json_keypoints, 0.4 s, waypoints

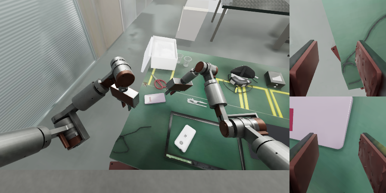R 642 -179 82, 15 40 -90, 26 -90 -36, 36. L 464 100 171, 0 0 -100, -55 -83 0, 35. Base. Camera 64 0 777, 62 0 -79, 0 -100 1
{"right": {"points": [624.4, -227.7, 190.5, 634.8, -154.3, 92.2, 649.4, -204.1, 72.3]}, "left": {"points": [464.1, 100.1, 291.0, 449.0, 77.3, 171.0, 479.3, 123.0, 171.0]}, "base": [0.0, 0.0, 0.000]}

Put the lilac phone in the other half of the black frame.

{"right": {"points": [630.7, -221.3, 161.1, 648.7, -139.8, 70.7, 662.7, -186.5, 47.5]}, "left": {"points": [464.1, 100.2, 291.1, 449.3, 77.7, 171.1, 479.2, 122.8, 171.1]}, "base": [-0.1, -0.1, 0.000]}
